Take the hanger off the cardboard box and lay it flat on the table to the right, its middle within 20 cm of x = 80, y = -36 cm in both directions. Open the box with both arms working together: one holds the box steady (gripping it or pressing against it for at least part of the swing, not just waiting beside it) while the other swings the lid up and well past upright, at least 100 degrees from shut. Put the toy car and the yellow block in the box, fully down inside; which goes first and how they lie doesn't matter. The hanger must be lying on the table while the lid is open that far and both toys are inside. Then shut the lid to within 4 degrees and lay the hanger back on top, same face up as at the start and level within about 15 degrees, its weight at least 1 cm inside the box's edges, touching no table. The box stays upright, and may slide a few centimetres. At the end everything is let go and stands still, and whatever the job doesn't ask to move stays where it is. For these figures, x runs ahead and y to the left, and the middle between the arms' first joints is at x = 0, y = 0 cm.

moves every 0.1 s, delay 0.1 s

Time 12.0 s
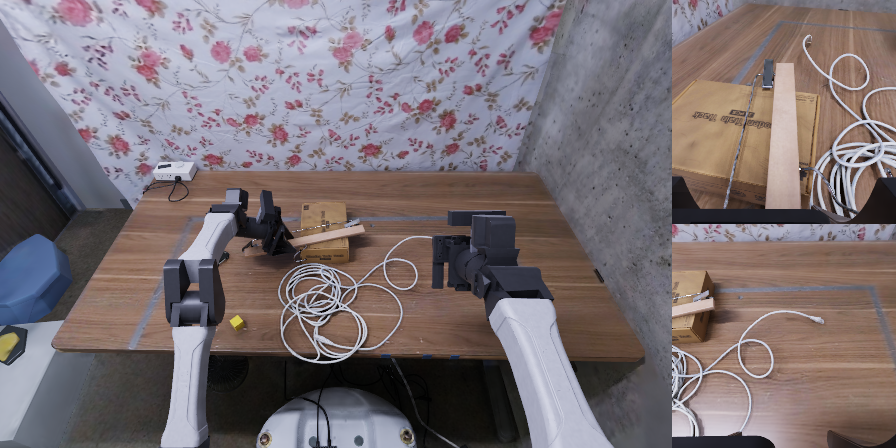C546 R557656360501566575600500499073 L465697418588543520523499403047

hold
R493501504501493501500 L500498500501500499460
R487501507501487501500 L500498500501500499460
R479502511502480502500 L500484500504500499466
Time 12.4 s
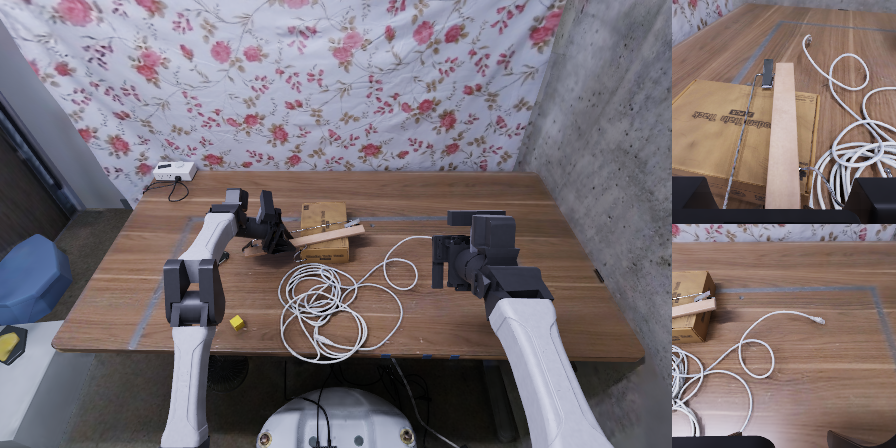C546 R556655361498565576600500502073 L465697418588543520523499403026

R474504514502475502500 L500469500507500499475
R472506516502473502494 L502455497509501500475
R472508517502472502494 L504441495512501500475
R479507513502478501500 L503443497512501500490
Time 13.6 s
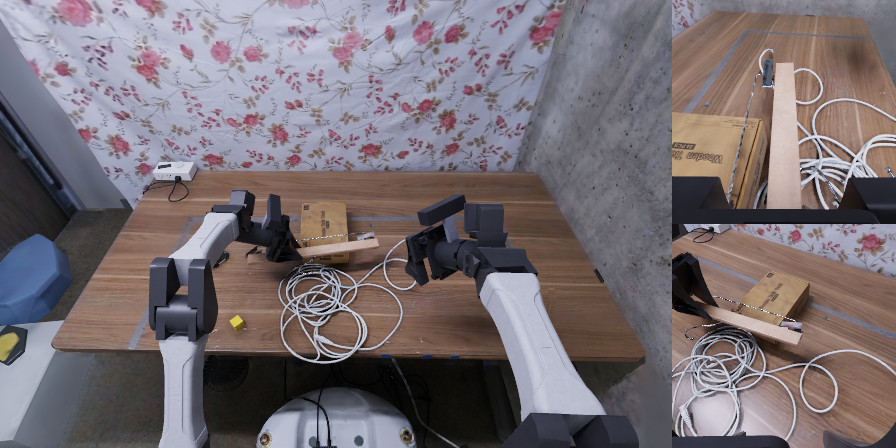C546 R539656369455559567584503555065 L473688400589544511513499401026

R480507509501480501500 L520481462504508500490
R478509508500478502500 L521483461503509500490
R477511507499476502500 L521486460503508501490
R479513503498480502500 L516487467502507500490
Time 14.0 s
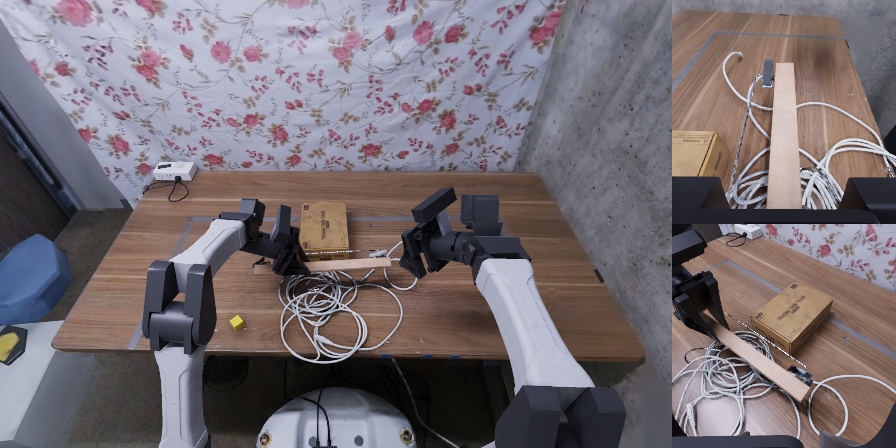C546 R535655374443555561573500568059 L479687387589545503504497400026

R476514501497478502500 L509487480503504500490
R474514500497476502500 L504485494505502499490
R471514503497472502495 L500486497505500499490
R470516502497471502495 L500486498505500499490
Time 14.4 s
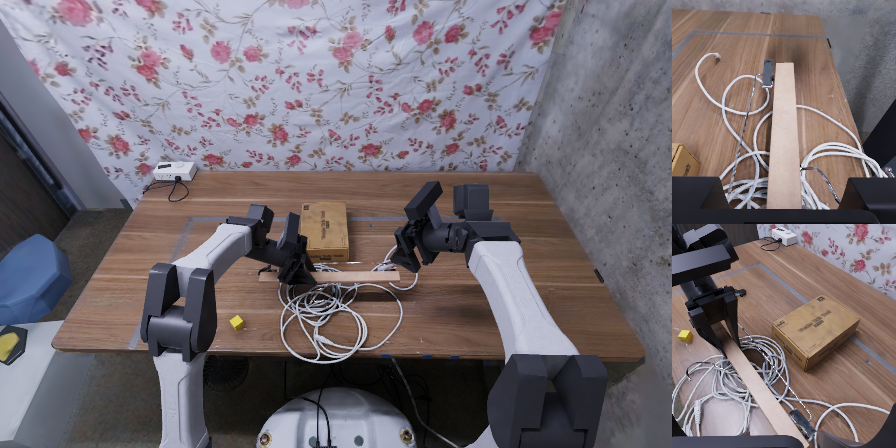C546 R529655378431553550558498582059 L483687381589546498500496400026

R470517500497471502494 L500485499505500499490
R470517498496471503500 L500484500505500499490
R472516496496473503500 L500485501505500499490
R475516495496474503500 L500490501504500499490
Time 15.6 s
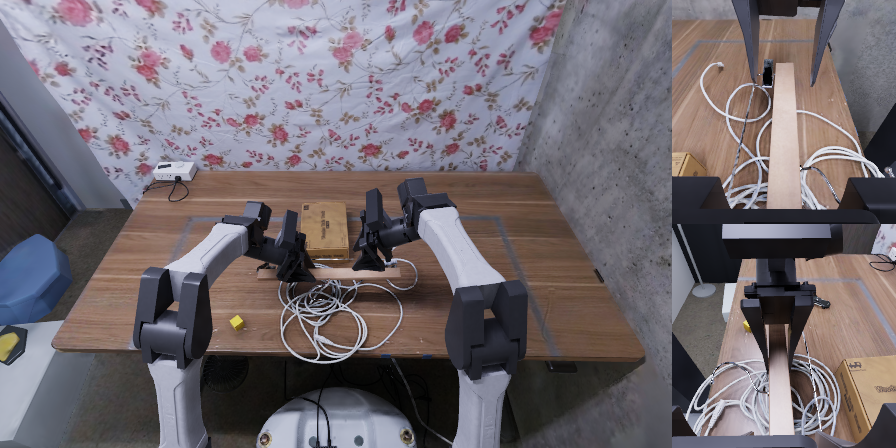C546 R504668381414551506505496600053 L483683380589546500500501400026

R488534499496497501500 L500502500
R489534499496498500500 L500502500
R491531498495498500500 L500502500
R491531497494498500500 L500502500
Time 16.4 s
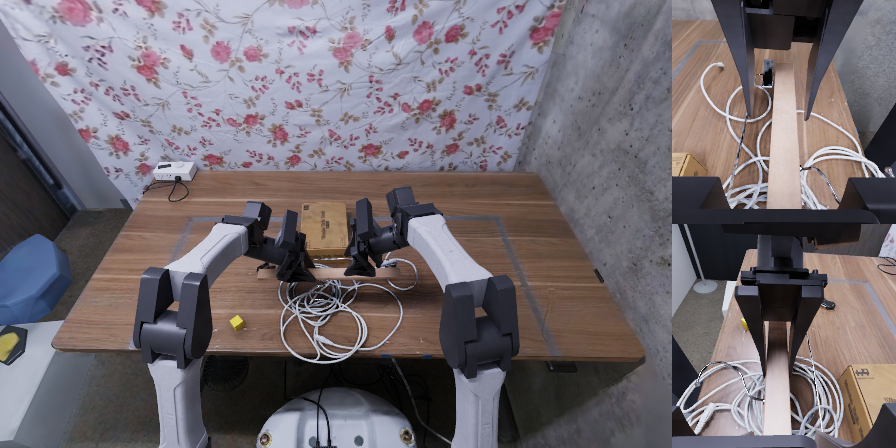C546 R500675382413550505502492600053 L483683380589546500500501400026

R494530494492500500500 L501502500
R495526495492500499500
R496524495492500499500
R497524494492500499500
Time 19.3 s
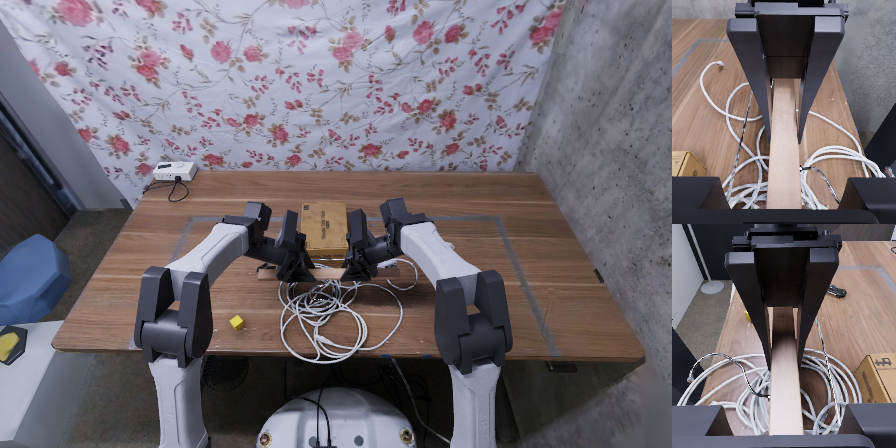C546 R498683381414551502502499600026 L483683381589545500499500400035

R501498500
R500498501 L498503499
R500498501 L498503499
R500497501 L498503499
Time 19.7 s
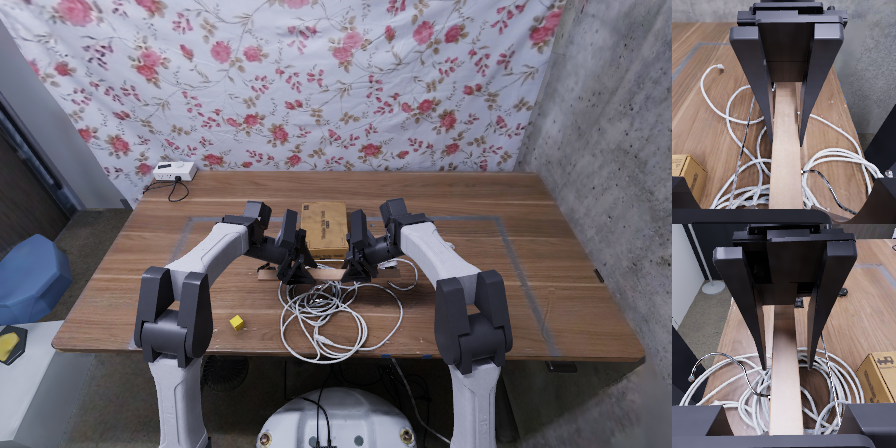C546 R498683380414551501502500600026 L483683381590545500499501400046

R499498501 L498503499
R501501501 L498488498503500501500
R503505501 L498473497507500500500
R503506501 L498472497507500500500
R511508501501502501490 L494458497510497499500
R520512502501504501490 L491448498510494498500
R519511502501504501490 L492457498509494499500
R528503504502507501490 L487471502503491499500
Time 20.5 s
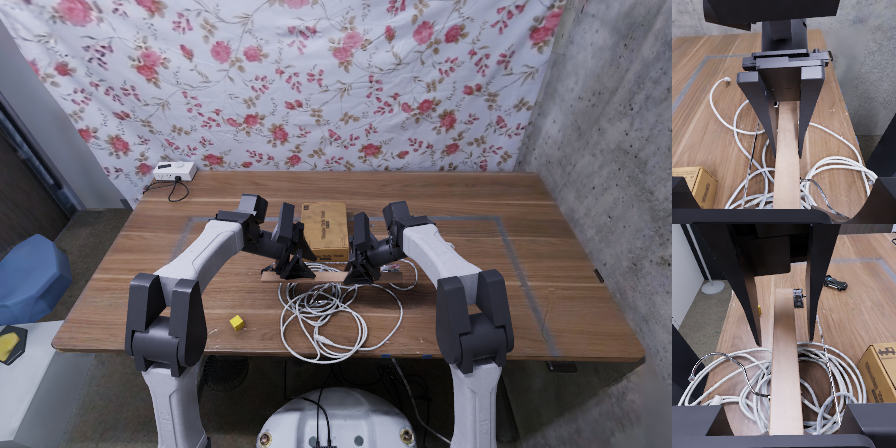C546 R502687380414552502505504600026 L483671380590542505501509400046

R533495507505509501490 L482489506497487499500
R539492506506511501490 L478499509492484500500
R544489510506514501490 L476499510491482500500
R545489514506516501490 L477492511493482500500
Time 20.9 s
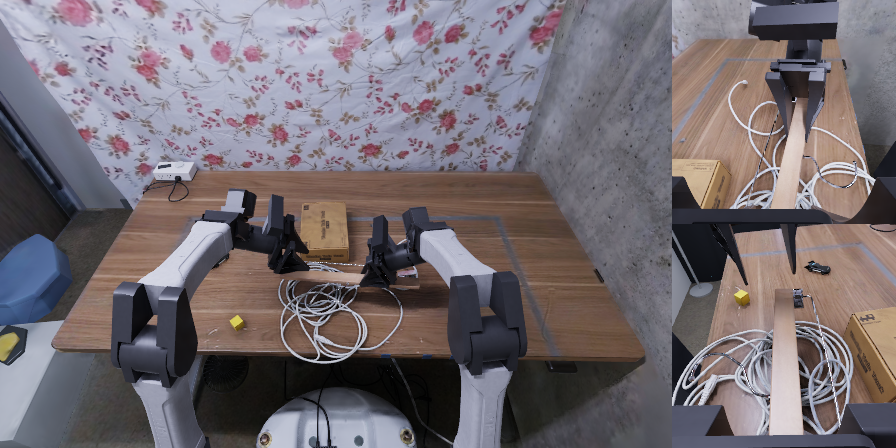C546 R514688381415552511516504599026 L478670382590542513514502401046

R542490515505516501490 L479488510495483499500
R540493519504518500490 L477487511494481499500
R539495523504519500490 L475487512493480499500
R531495522504517500490 L478489510494482499500
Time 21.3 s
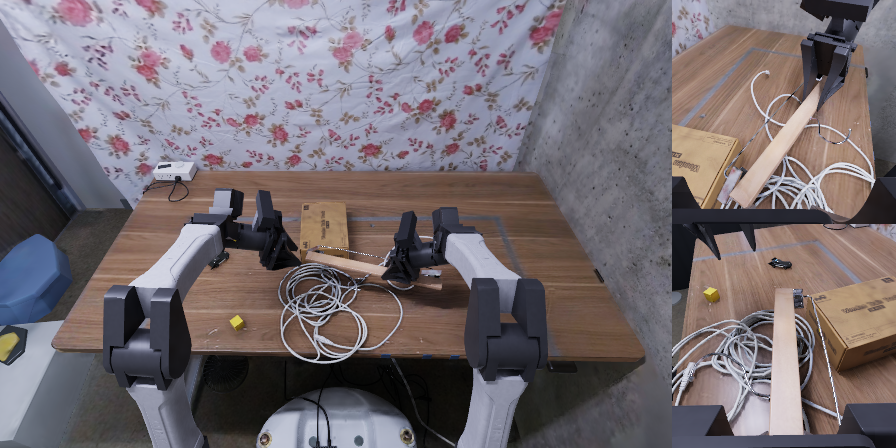C546 R526687385418551525531503595026 L472669385588542523527494404046

R531494524504518500490 L478491511493481499500
R533493527504520500490 L479493512492480498500
R529492524504518500490 L482493511494483498500
R533493526504520500490 L483496514493482497493
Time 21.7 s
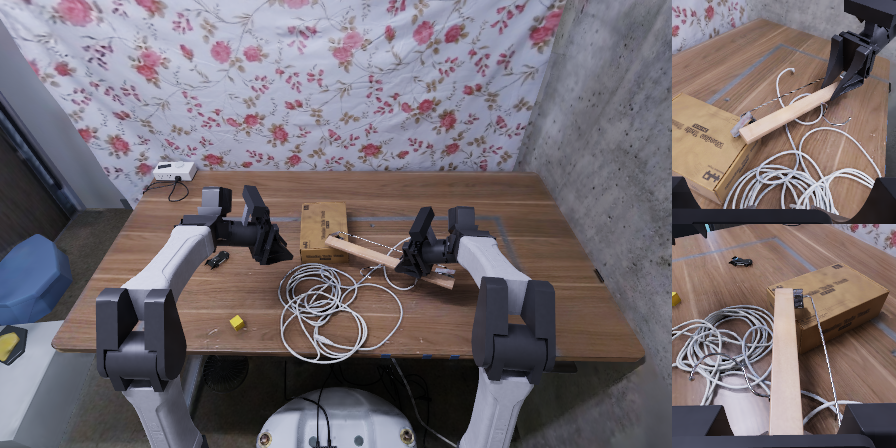C546 R537687393425551541549502587026 L466669389583543534545484412046

R536494528504521500490 L484499517492482495493
R531495524504518500490 L487501516493484496500
R534496527503520500490 L488507519492483495494
R536498529503521500490 L489514522489482493493
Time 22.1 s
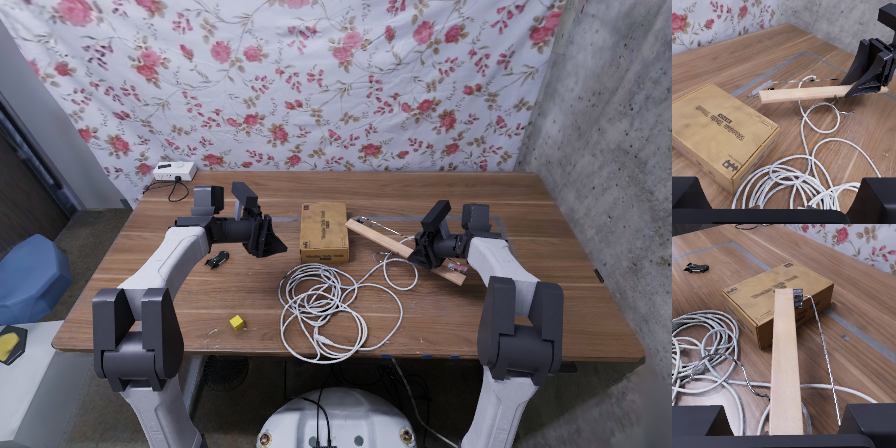C546 R546686400433551554564501577026 L463667394580542543556476420035

R531500526503519500490 L490517520489484494500
R535501530503520500490 L489523523488483493496
R539503533502522500490 L488524524487482493492
R535504531502519500490 L489521521489484494500
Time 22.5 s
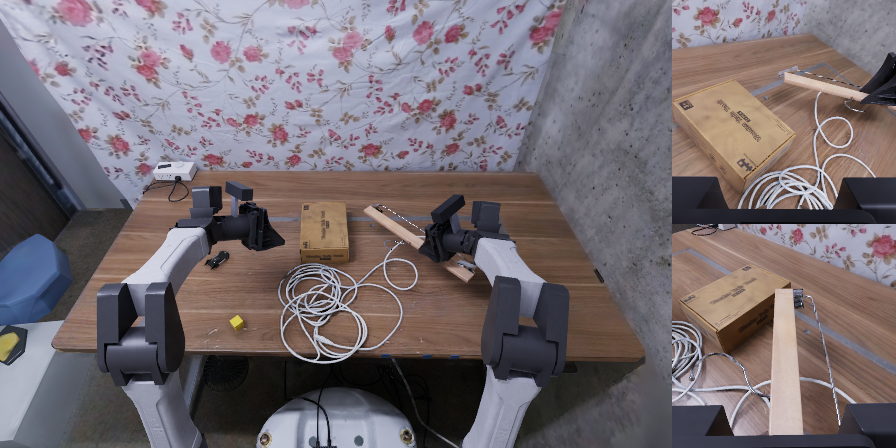C546 R554685405443551564575501566026 L461670399577541549563466430024

R539503533503521500490 L488521523488483493495
R541501535504522500490 L488520525488482492493
R536500532504520500490 L489517523490484493500
R540499534504521500490 L488516525489483493496
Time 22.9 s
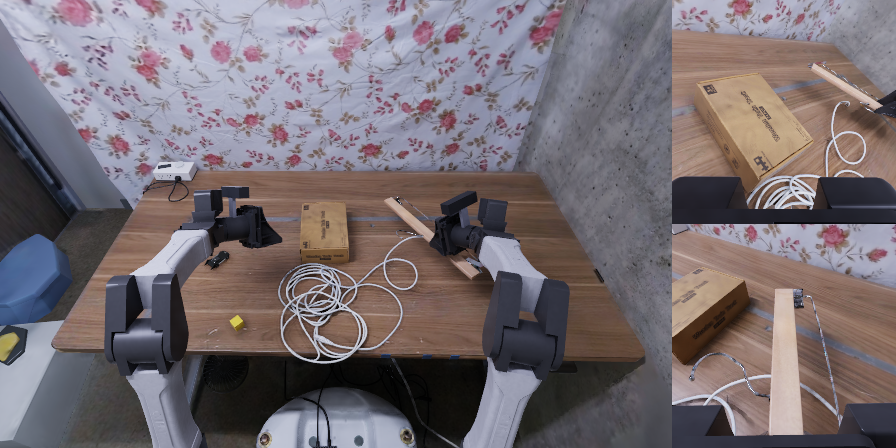C546 R563686412455552573586501551026 L459676404572542555569454444015

R542499535504522500490 L488514528490482493493
R538499532504520499490 L489509527492484494500
R541499532504521499490 L488511528492483493500
R543500532504523500490 L487512529491482493500
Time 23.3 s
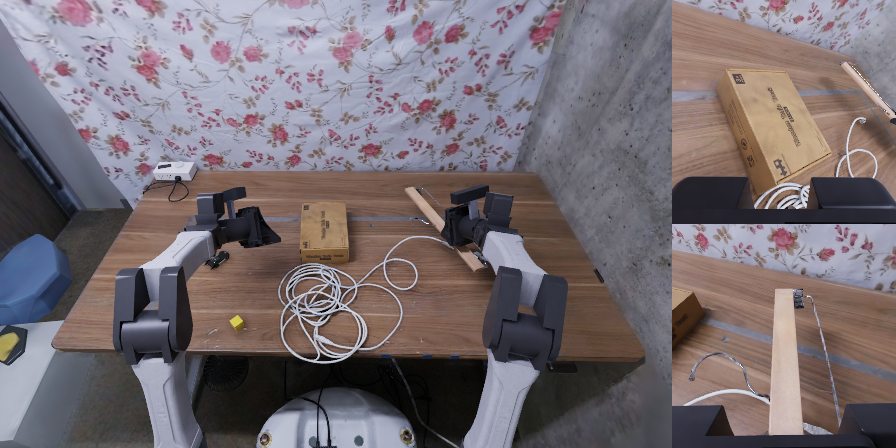C546 R574686420471552581594501533026 L457682410567544560572442462009

R538500529504520500490 L488511527493484494500
R541501529504522500490 L491519525493486496490
R544502530503523500490 L495527523494487497490
R540502528503521500490 L496525521496490498500
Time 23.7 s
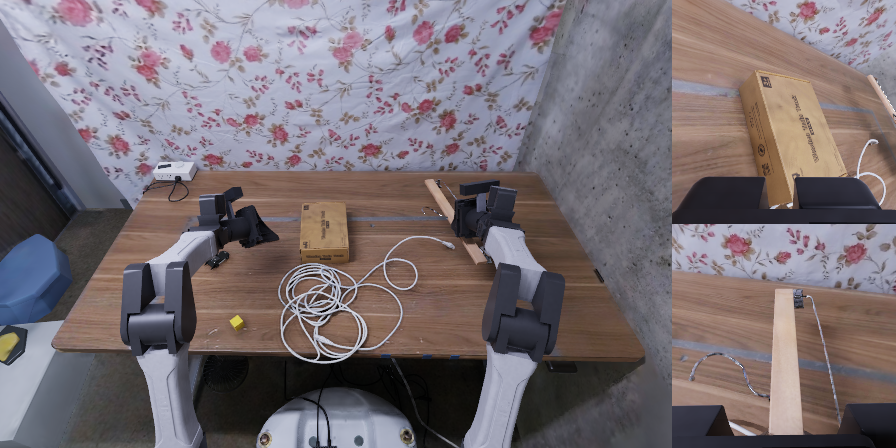C546 R583685428486550585599500516026 L455687416562546564573436476000

R542503526502522500490 L499527517497492499500
R544507524501524501490 L501525515499494500500
R538509520500521501490 L502518514501496501500
R533525515499519501490 L505519513501497501500
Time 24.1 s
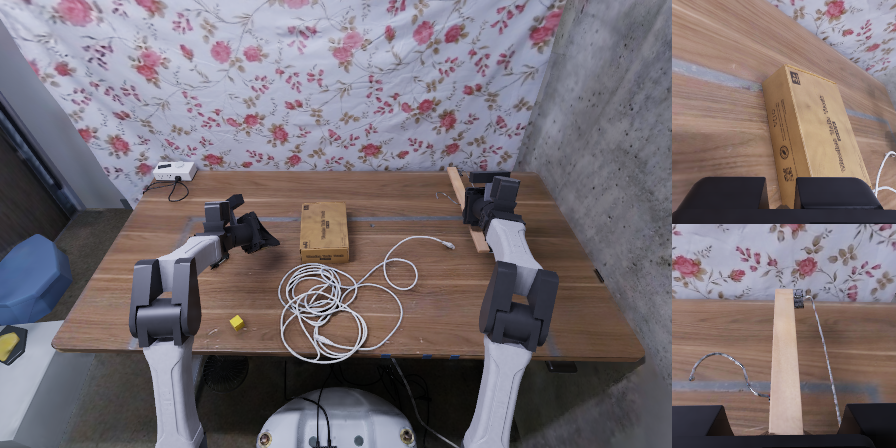C546 R593683437503547588600499498026 L454696419558549565573434484000

R529540510498516502490 L507522512
R525544509498514502490 L507521511
R520547507499510501490 L506521511501499502500
R516540507502508500490 L505519510
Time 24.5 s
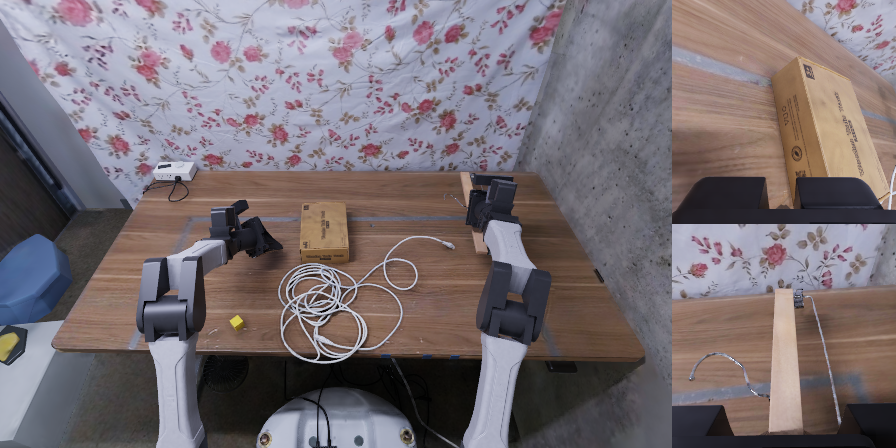C546 R598693439510551585599500488026 L456702420558550565574434485000

R513528508505505499490 L505517511
R511523508506504499490 L505514510502498502500
R510525506505504499490 L504509509
R509528504503504499490 L503504508
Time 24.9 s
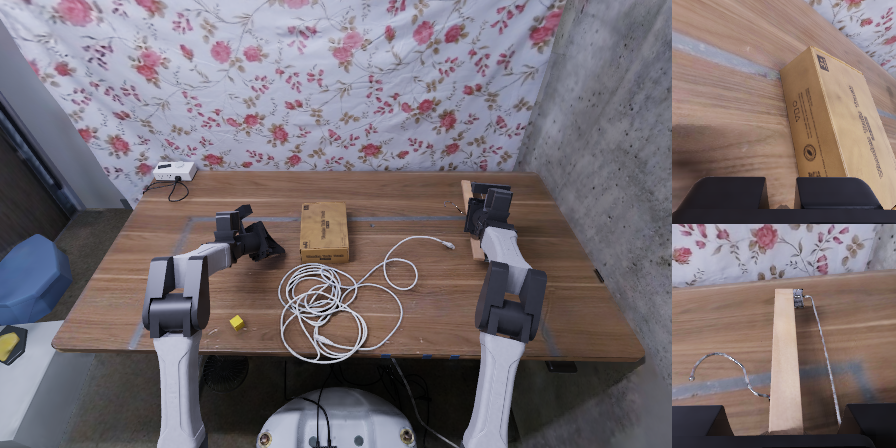C546 R599699440513551585599500485026 L457707421557551564574435485000

R509530502502504500490 L502501508
R508529502502504500490 L502501507
R508528502502503500490 L502502505
R508526502502503500490 L502502502
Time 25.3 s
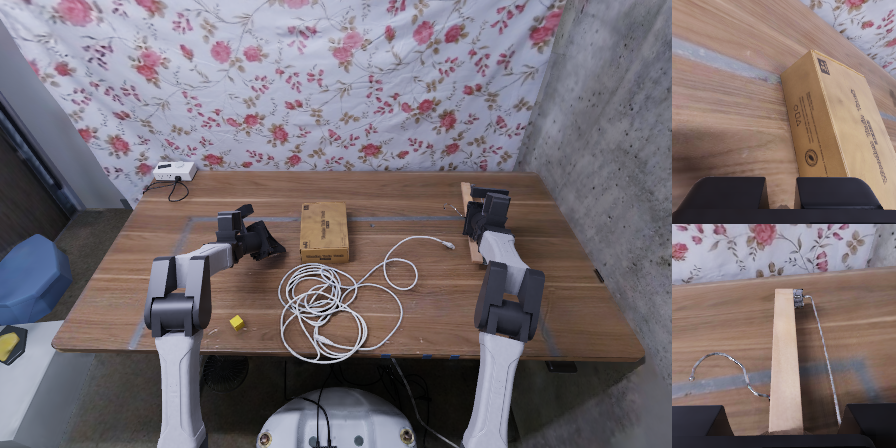C546 R599703440513550586599500485026 L457707422556550566575436485000

R508525501502503500490 L501502501
R508524500501503500490
R508521500501503500490
R508519500501503500490
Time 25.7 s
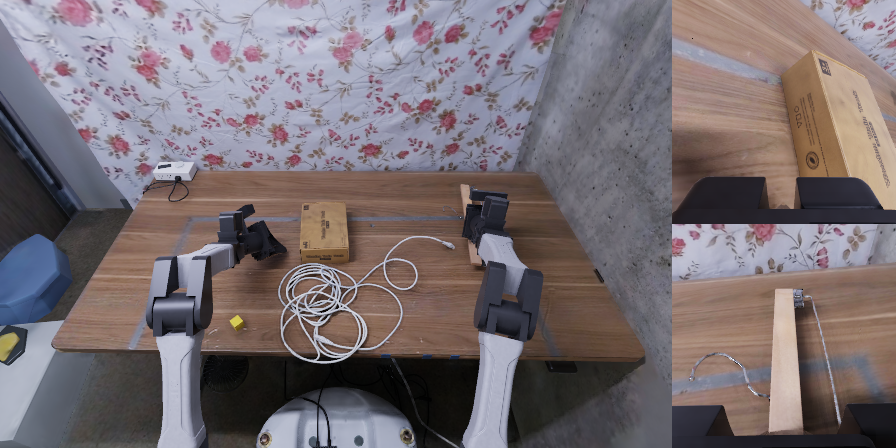C546 R599706441513550586599500485026 L457708423556550566575436485000

R508517500502503500490
R508516501502503499490
R508517500502503500490
R507516500501503500490
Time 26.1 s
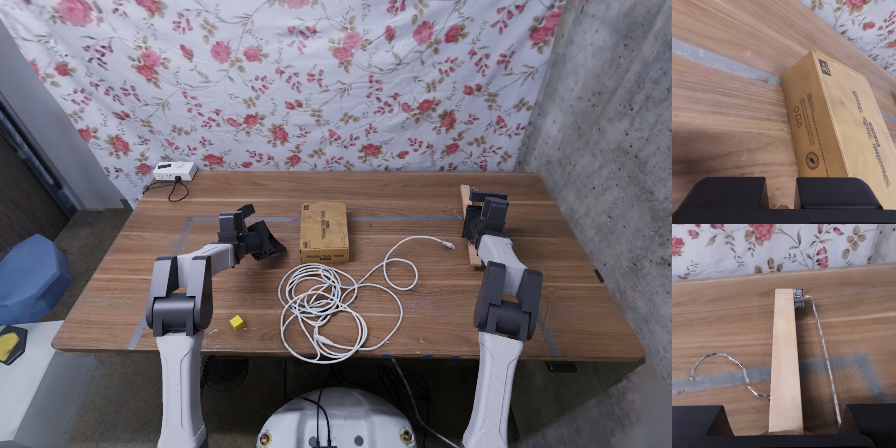C546 R600707441514549586599500484026 L457708423556550566575436485000

R505512499
R503504500
R500496502
R499495502
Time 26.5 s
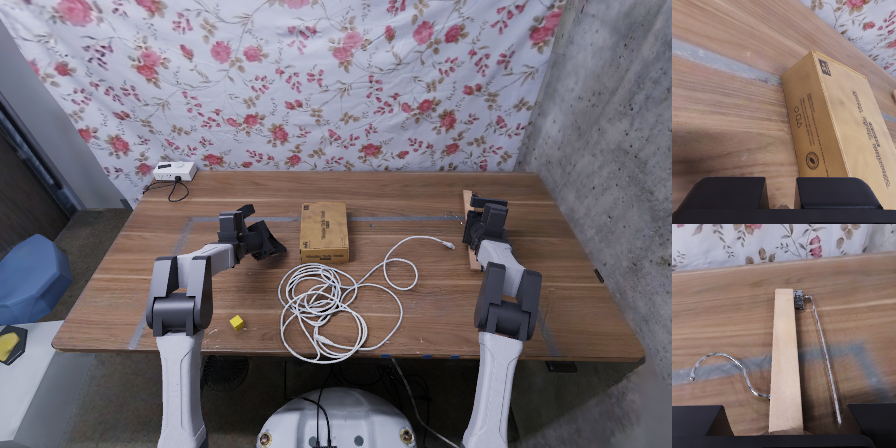C546 R602711440516549586598500482026 L457708423556550566575436485000

R499496502
R498497501
R498497501
R498497501
R499497501
R499497501
R499497501
R499497501
R500497500
R500497500
R500497500
R499497500
R500498500500500500521 L498500497499499500500
R500498500500500500521 L497499495
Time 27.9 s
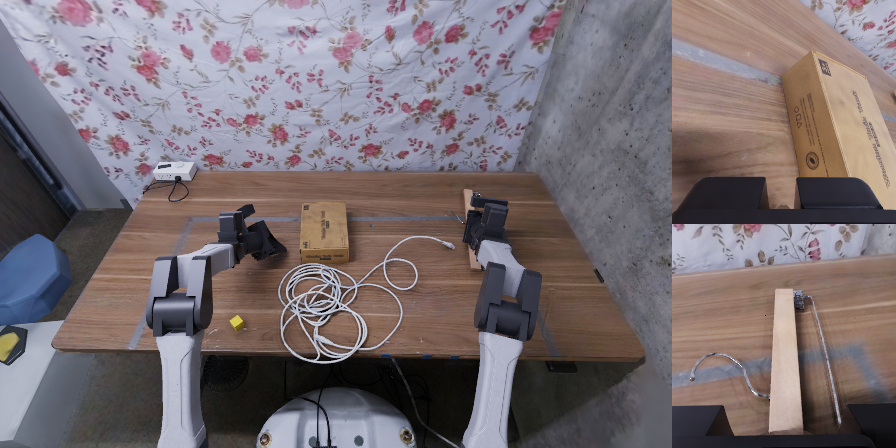C546 R602711440516549586598500482026 L457708423556550566575436485000

R500482501502500499520 L497498496
R500468502505500498500 L499498495
R501465502505500498500 L500498495
R502451503507500497500 L499497495
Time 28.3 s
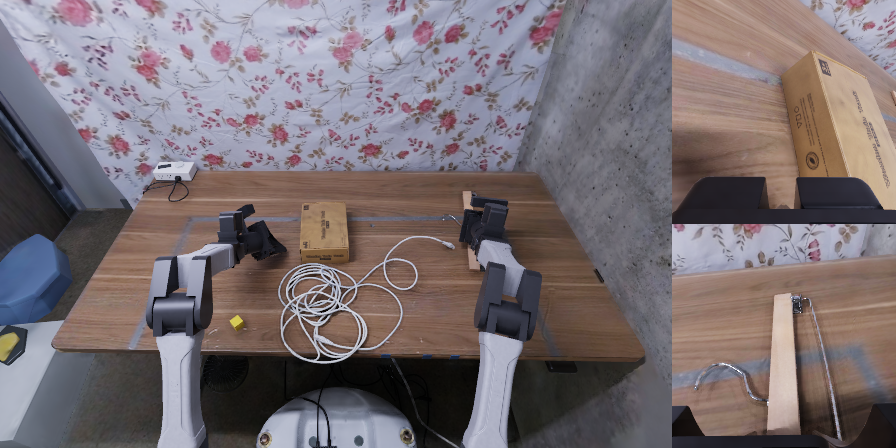C546 R602710441516548586598500482047 L457708423556550566575436485000

R502441503509500497500 L499497495
R501445502508500497500 L499497495
R495444501508501500500 L500496495
R489447500508502502500 L500495497
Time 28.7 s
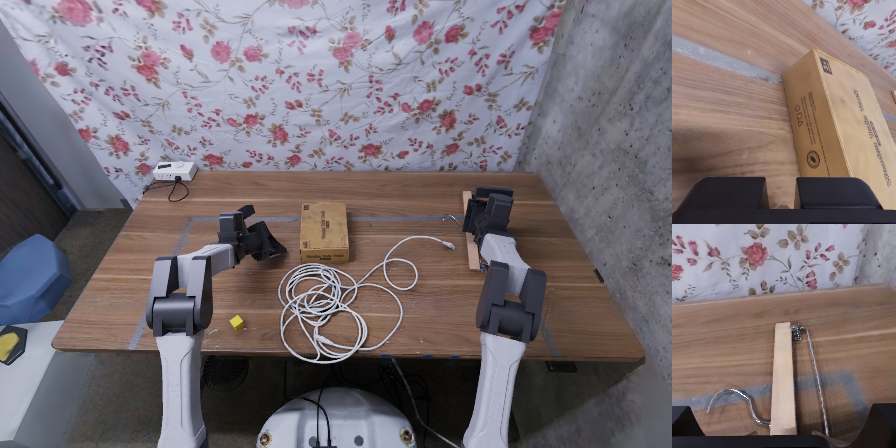C546 R602698442517541589598500482046 L457708422556551566575436486000

R489458498506502504500 L500491499
R476472495504503510493 L501489500
R462486493502505517493 L501489500
R464497492499504515500 L501489500
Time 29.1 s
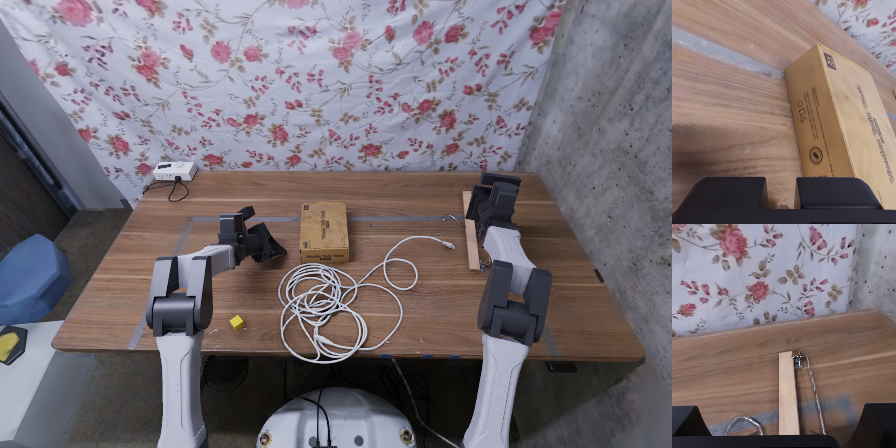C546 R599685442518535592597508478037 L457709421556551565575435487000

R459501492499505518496 L502489500
R458500491499506520500 L502488500502499500500
R470498490499506517500 L503488500
R467493491500507518500 L504489500
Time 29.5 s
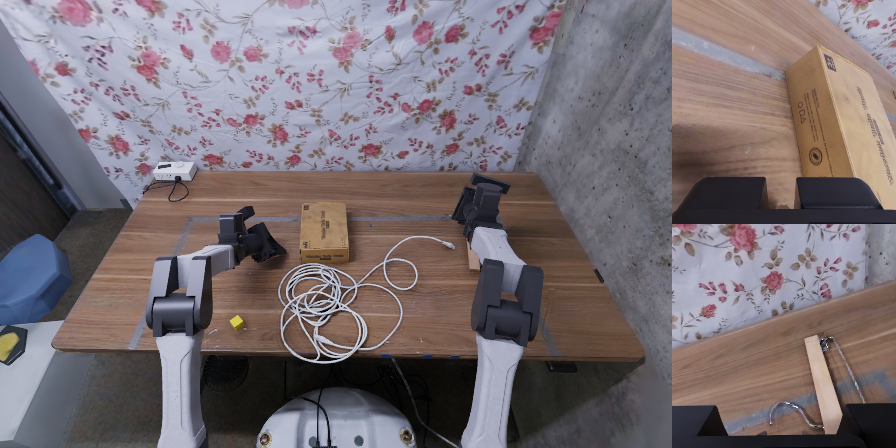C546 R586688442514539591594524475032 L457709421555551566575435488000

R463492490501507520500 L505489501
R470493489500506517500 L505489501
R464494490500506519493 L506489501
R461494491501507521493 L506488501
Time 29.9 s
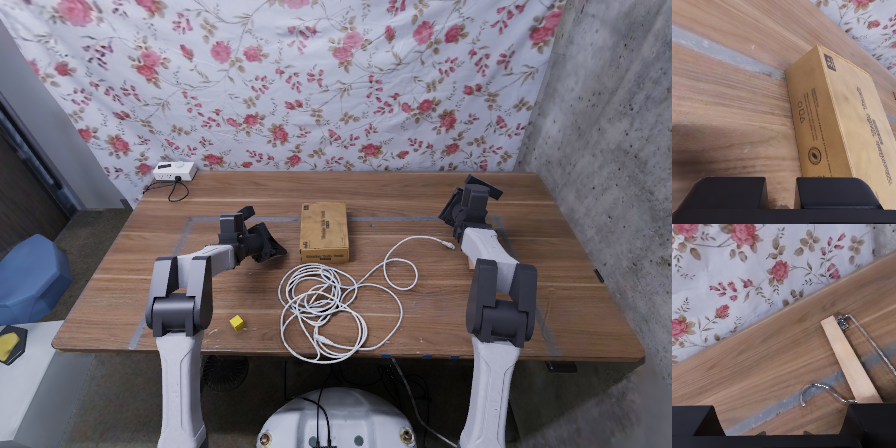C546 R577687440512541590588537471031 L458709421555552566575435488000

R469495490500507517500 L505488501
R465495491500507518496 L506488501
R462493491501507520500 L506488501
R471493491501506517500 L506488501
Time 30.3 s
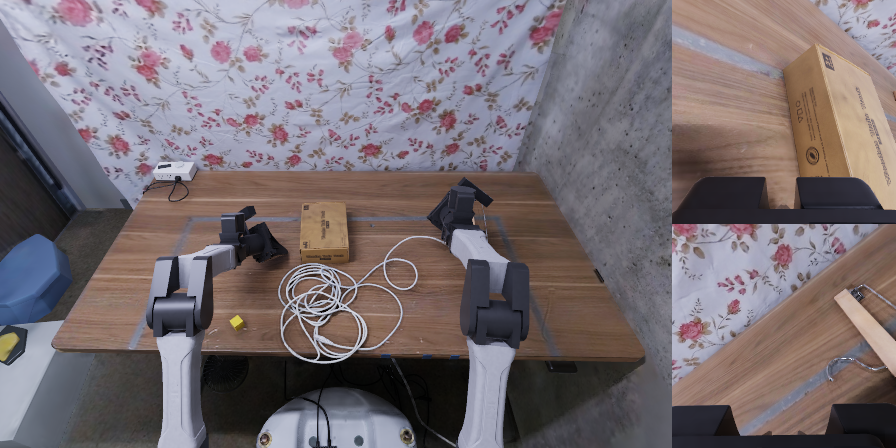C546 R567688439510543590579552466018 L458708421555552566575435488000

R467493491501507518500 L506488501
R463493491501508520500 L506488501
R471493491501507517500 L506488501
R465493491501506518494 L506488502
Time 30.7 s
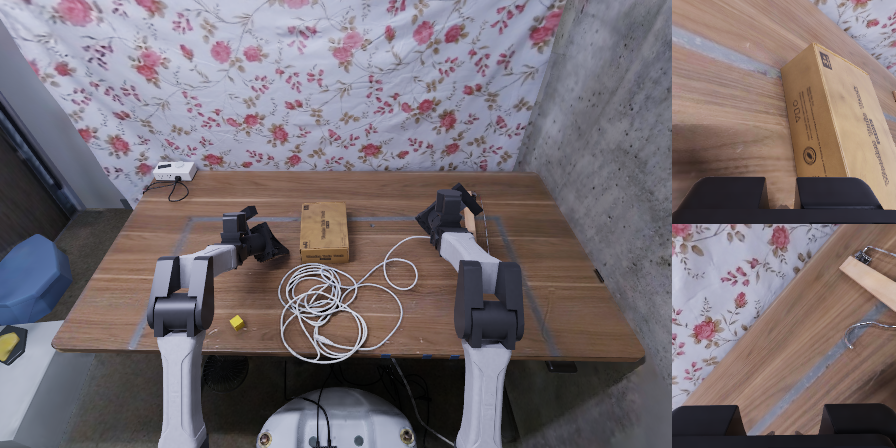C546 R555689437507545589564566462017 L460708421555552566575435488000

R462492491501507520494 L507488502
R472492491501507517500 L506487502
R467492491501507518500 L507487502503500500500
R464492491501507520500 L507487502503500500500
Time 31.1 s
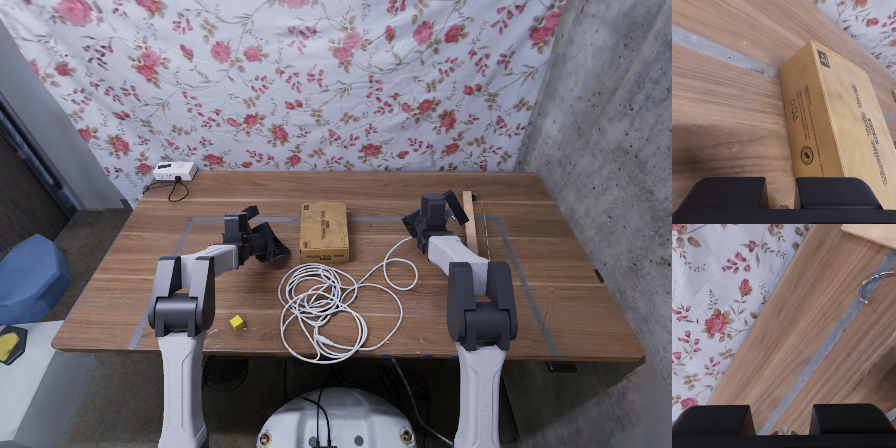C546 R545689436504545589552575459010 L460708421555552565575435488000

R472492492501507517500 L507487502503500500500
R468494491501507518495 L507487502504500500500
R464494491501507519495 L507486503504500500500
R471494492501507517500 L507486503504500500500
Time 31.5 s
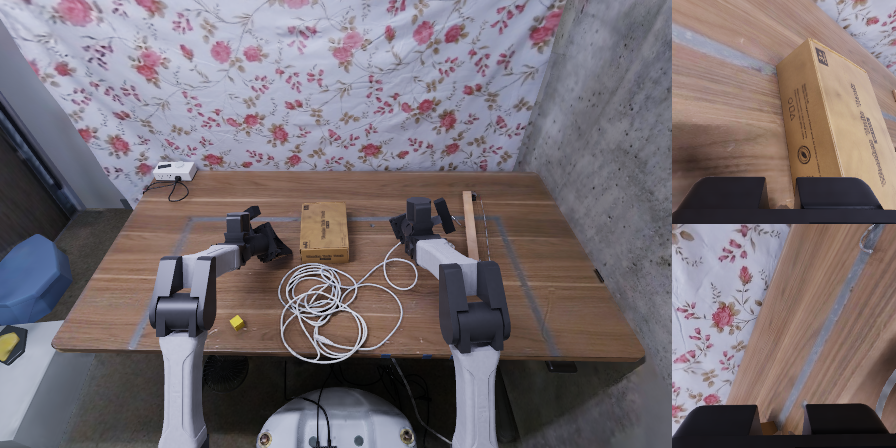C546 R533689434501546589534584457000 L462708421555552565575435489000

R468501494501505513500 L507486504504500500500
R467507497501505510500 L507486504504500500500
R465516499500504508500 L507485504505500500500
R463528499498503506500 L508485504505500500500
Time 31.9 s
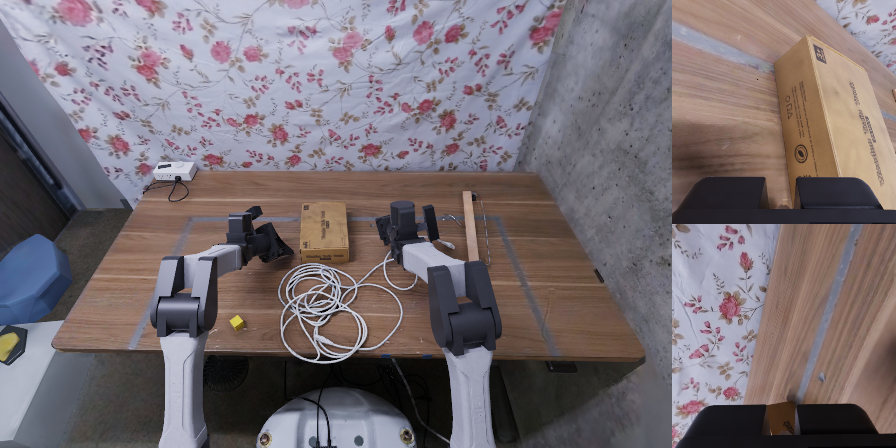C546 R523687434498543590524588459000 L463708421555553565575435489000

R466539500497503503500 L508485504505500500500
R473545501495503501500 L508485505505500500500
R479539501495503500500 L508485505505500500500
R484527502497503500500 L508485505505500500500
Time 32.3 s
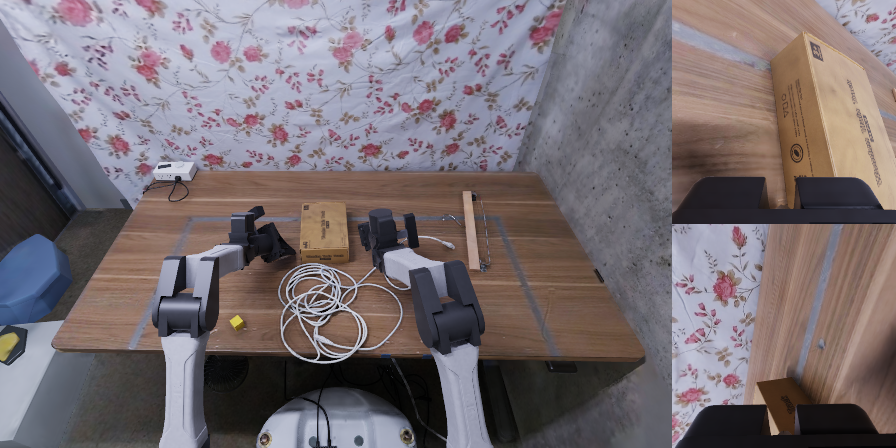C546 R511696433497544590521588457000 L465708421555553565575435489000

R487518502 L507485505505500500500
R489514502 L507485506506500500500
R493516501 L508484506506500499500
R496517501 L509484506506500499500
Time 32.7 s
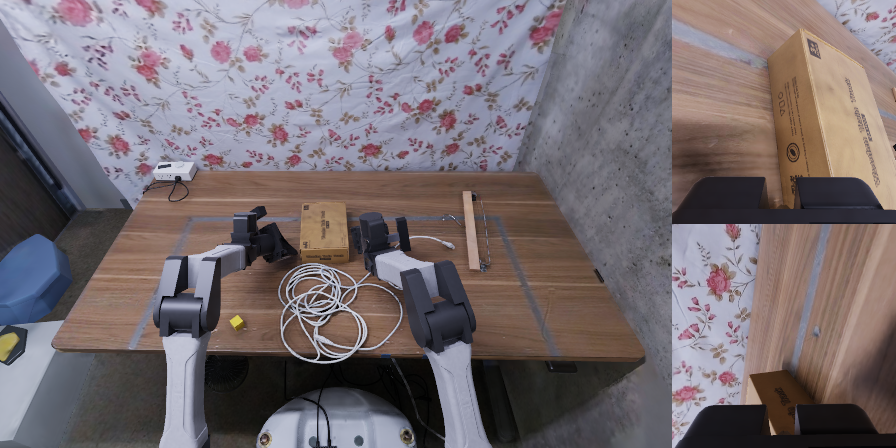C546 R507696434498543590519589458000 L466708421555553565575435489000

R499519500497501500500 L511485505506500499500
R499518500497501500500 L512486505506500499500
R499518499497501499500 L513486505505500500500
R499518499497501499500 L512487505505500500500
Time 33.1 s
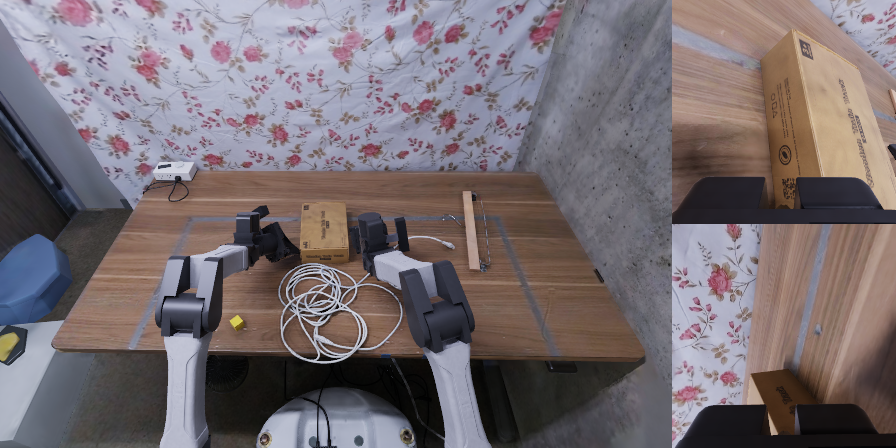C546 R507696434498543590519589459000 L468708421555552566575435489000

R499517499497500499500 L511487504505501499500
R499511498 L510486504505501499500
R498503499 L510486504505501499500
R498498500 L509486504505501499500
